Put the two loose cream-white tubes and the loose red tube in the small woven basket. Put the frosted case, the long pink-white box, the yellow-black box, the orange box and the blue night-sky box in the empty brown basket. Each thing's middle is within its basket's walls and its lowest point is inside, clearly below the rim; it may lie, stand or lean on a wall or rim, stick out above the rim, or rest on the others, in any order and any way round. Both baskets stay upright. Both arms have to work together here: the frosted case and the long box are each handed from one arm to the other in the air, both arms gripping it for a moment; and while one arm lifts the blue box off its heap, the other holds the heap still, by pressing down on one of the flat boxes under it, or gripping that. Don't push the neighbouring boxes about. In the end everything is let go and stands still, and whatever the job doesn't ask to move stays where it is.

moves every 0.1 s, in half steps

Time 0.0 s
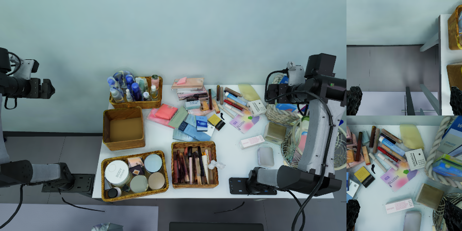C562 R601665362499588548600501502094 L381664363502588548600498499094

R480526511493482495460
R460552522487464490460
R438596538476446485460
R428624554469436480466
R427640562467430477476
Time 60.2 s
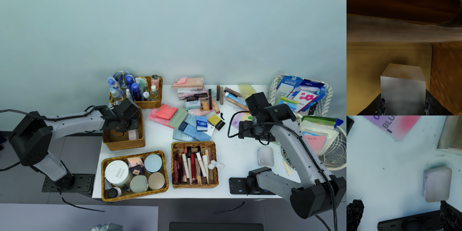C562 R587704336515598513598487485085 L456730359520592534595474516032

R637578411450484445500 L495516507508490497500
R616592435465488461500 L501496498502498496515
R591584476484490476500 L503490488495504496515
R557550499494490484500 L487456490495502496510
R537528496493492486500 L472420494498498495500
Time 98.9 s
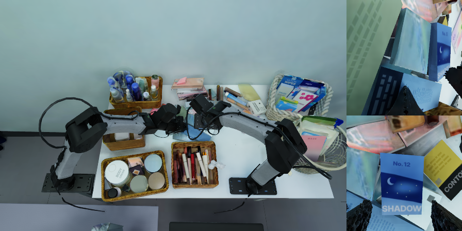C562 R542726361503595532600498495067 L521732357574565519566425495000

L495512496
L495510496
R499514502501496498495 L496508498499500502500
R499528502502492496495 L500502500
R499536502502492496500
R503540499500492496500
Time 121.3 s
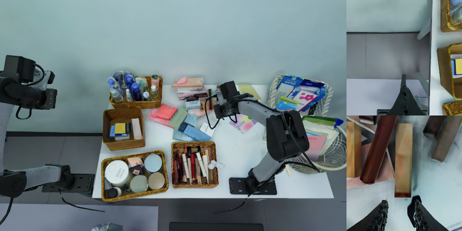C562 R562735380491594532596499529032 L394668352500592539600499500000

R500530526506504501500
R499522523506502501500
R498524519
R498518510
R500514504
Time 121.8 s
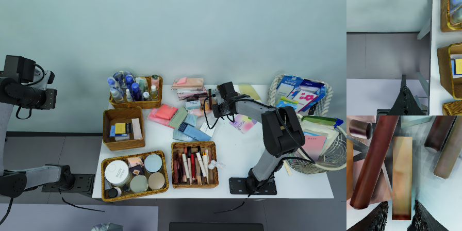C562 R561738384490593536596499529032 L394668352500592539600499500000

R503512499498500499494
R502514496496500498494
R498500510500500500488
R495488522504500502488
R498456510502500501488
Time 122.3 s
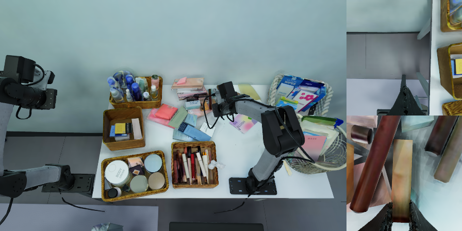C562 R560738385490592537596499529018 L394668352500592539600499500000

R502426495498500499489
R506396487498500499494
R506372485500500500494
R506372485500500500494
R508386482496500498504
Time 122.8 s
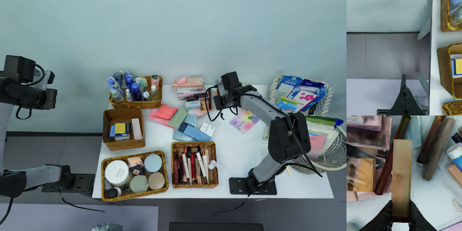C562 R560722386489592539596500528018 L394668352500592539600499500000

R509430475493500497500
R509462474493500497500
R510502478493500497500
R506524487493500497500
R506522492
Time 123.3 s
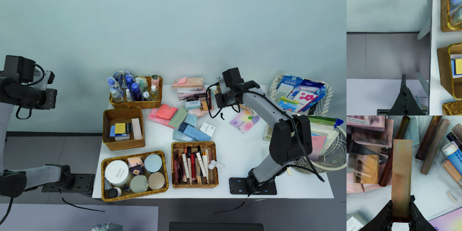C562 R560717384490593536596500528018 L394668352500592539600499500000

R505518493
R503512497
R503508499
R503508497
R503508497
R503508497
R503508497
R503508497
R503508497
R503508497
R503508497
R503506499
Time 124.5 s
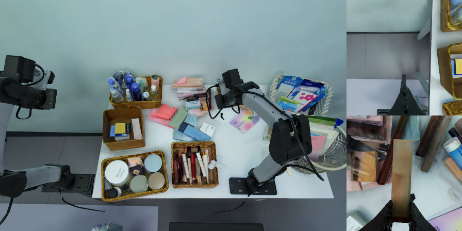C562 R561718384490593535596500528018 L394668352500592539600499500000

R503504499
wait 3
R470462485502496501500
R438424471504494502500
R400398454504492502500
R369378445507490505500
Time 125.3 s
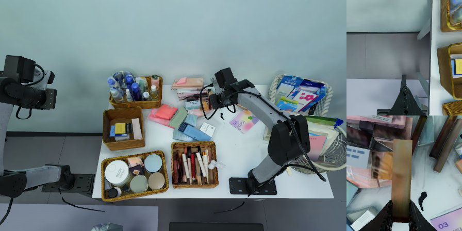C562 R551713381489593534595499533018 L394668352500592539600499500000

R350408428499468508500
R343448414492446509500
R344472412491430507500
R341484415493420506500
R337478418497412507500
